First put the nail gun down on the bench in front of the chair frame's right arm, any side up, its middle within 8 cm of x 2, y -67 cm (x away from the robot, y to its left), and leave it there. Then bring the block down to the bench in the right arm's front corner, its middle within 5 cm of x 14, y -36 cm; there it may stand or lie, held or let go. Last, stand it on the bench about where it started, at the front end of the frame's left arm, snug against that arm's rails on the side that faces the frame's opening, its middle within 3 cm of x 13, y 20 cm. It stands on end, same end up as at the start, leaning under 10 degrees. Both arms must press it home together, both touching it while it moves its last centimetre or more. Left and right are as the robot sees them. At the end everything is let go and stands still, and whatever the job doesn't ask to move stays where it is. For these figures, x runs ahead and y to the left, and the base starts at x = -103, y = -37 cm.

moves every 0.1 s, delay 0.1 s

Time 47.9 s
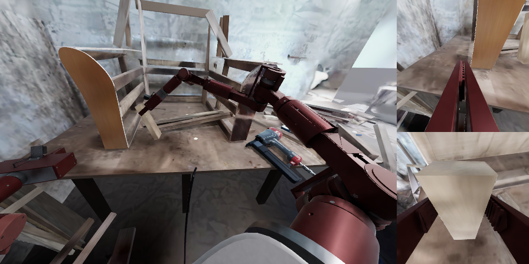C532 R429574414427569502504502600052e566534376 L378584342470525592595500531000e401642221 E464533

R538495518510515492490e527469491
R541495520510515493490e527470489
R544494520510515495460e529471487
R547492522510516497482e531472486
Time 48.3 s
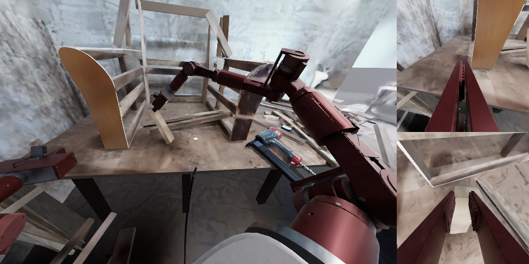C532 R445573421439574527526487596013e577522372 L378584342470525592595500531000e401642221 E464533

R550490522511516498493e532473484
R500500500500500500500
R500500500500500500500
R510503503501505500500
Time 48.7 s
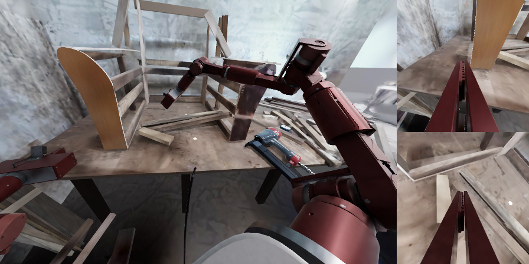C532 R455571427445573540537478590000e584515369 L378584341470525592595500531000e401642221 E464533

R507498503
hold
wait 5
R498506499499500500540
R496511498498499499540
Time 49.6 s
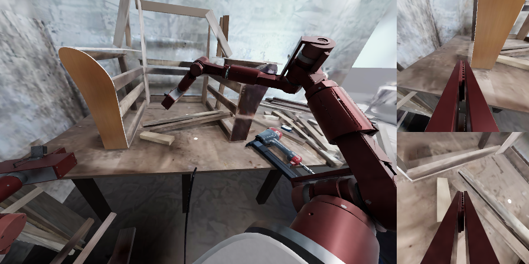C532 R457571427446573543540477589009e585514368 L379584342470525592595500531000e401642221 E464533

R496514498498499498540
R497512499498499499540
R496512498498499499534
R496513498498499498513
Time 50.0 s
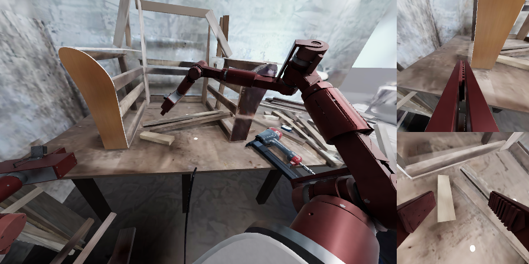C532 R456577427447575540539479590080e583516369 L379584342470525592595500531000e401642221 E464533

R495513497497499498500
R495513497497499499500
R496513498498499499500
R496513498498499498500
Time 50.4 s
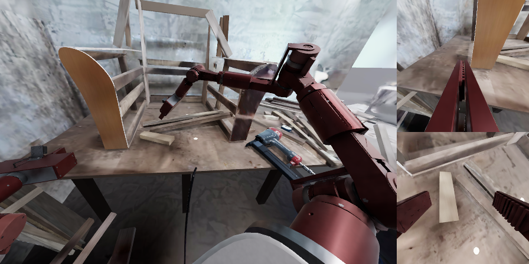C532 R454582426448577537537482591087e580518371 L379584342470525592595500531000e401642221 E464533

R495513498498498498500
R495513498497498499500
R496513498497499499500
R496513497498499499500
